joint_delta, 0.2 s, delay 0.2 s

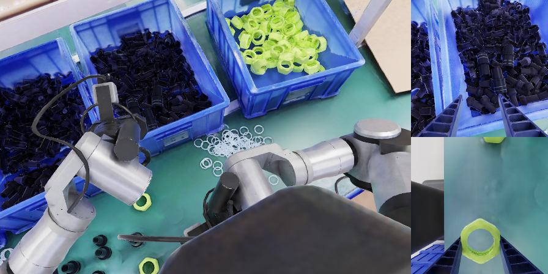R joints -39 -46 58 -130 -59 79 -100, 170 -35 67, -15 39 -91, 99 3 -15, 48. L joints -58 32 -41 -109 25 88 41, 507 32 224, 69 -17 -70, -28 -96 -4, 50. Camera 139 4 862, 33 -18 -92, -48 -88 0

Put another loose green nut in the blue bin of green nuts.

R495322320384374523617456 L613692567305739475685501
